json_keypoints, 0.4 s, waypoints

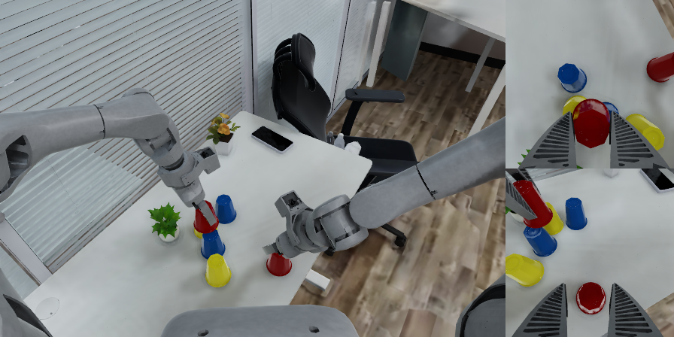R 454 -65 109, 43 25 -87, 49 -87 0, 72. L 550 132 124, 13 -18 -97, -83 -56 0, 59. Camera -56 3 899, 71 -1 -71, -2 -100 -2
{"right": {"points": [402.2, -95.1, 213.1, 431.7, -25.4, 109.3, 476.9, -105.0, 109.1]}, "left": {"points": [534.7, 154.0, 240.9, 517.4, 109.4, 123.9, 582.9, 154.2, 124.0]}}

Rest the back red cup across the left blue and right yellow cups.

{"right": {"points": [401.4, -98.6, 213.0, 430.4, -28.9, 109.1, 476.1, -108.4, 109.0]}, "left": {"points": [533.4, 154.0, 236.6, 510.5, 104.8, 120.0, 586.2, 157.3, 119.4]}}
